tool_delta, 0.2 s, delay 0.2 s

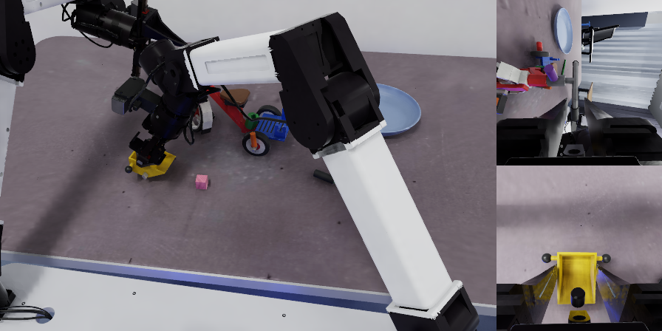R -191 501 602, -52 84 15, 28 0 96, 51. L -131 356 727, 94 27 -20, 27 -96 -5, 24. Camera 550, -1 66 75, 100 1 0

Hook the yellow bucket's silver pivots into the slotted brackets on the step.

R467499443502507501486 L500500500500500500500
